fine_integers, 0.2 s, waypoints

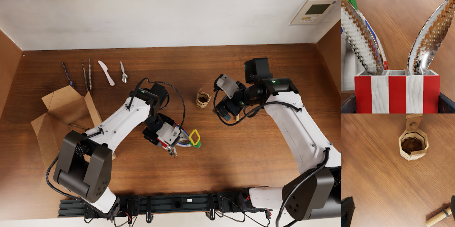R 351 -179 163, 27 32 -91, 74 -67 -1, 93. L 242 43 85, -28 -33 -90, -78 63 2, 66. Camera 67 31 793, 36 -2 -93, -3 -100 0
35102,-17881,16320,-26559,-11687,-5715,9317,24212,4343,8466,11803,-24510,2486,6581

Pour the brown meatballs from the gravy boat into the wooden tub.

35106,-17880,16321,-26559,-11687,-5717,9340,26393,2727,8865,12050,-24502,2600,5998
